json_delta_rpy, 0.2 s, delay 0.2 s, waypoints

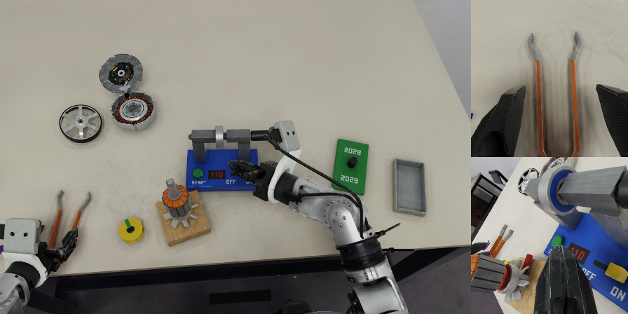R 378 -48 88, 72 62 -30, 33 -69 -64, 0. L 353 287 36, 79 -27 -54, -33 -94 -1, 58. Camera 60 31 687, 48 -12 -87, -25 -97 0

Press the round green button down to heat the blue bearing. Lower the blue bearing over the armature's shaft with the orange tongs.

{"right": {"position": {"x": 12.4, "y": 48.4, "z": -20.0}, "rotation": {"roll": -30.8, "pitch": -3.9, "yaw": 12.3}}, "left": {"position": {"x": -1.3, "y": 2.2, "z": 0.4}, "rotation": {"roll": -0.3, "pitch": -0.1, "yaw": 0.0}}}
